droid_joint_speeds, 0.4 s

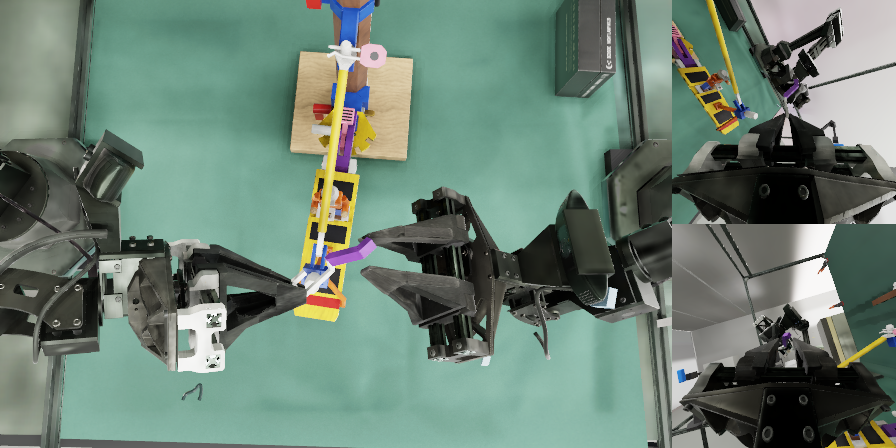R joints 25 6 37 27 -85 -4, -103 -13 353, 12 81 58, 96 5 -27, 24. L joints -34 -17 23 62 41 -135, -131 60 358, 9 -92 -37, -41 -37 83, 4. Camera -154 8 795, 17 3 -98, 1 -100 -3

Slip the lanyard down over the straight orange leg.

[0.00, 0.00, 0.00, 0.00, 0.00, 0.00, 0.67, 0.03, 0.06, -0.03, 0.03, -0.03, -0.03, 0.95]
